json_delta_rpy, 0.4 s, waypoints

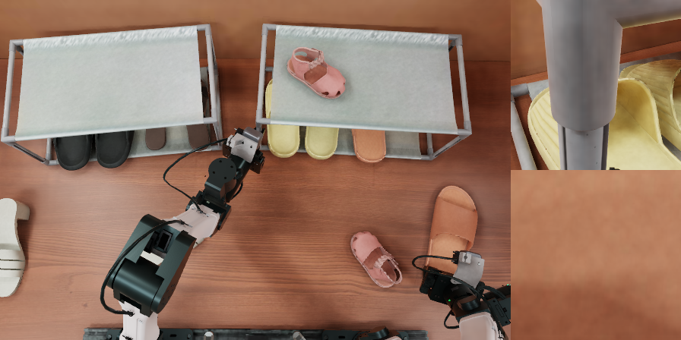R 161 -456 14, 46 -13 -88, -28 -96 0, 82. L 495 0 125, 87 -47 -14, -47 -88 0, 12. Camera 152 6 969, 28 0 -96, 1 -100 0

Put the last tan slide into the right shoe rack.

{"right": {"position": {"x": -3.2, "y": -1.2, "z": 26.5}, "rotation": {"roll": 0.1, "pitch": 0.5, "yaw": -0.4}, "grip": 0.64}, "left": {"position": {"x": 0.1, "y": 0.0, "z": 0.0}, "rotation": {"roll": -0.1, "pitch": 0.1, "yaw": 0.0}, "grip": 0.00}}
